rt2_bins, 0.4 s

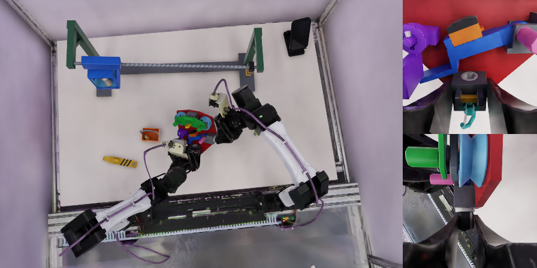R 241 -69 226, -5 70 -71, 65 -52 -56, 20. L 225 19 148, 81 -48 -34, -36 -86 37, 38. Camera 40 21 1391, 19 -3 -98, -10 -99 1

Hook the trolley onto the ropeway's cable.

0 127 129 129 106 82 149 255 128 128 128 128 128 128 255
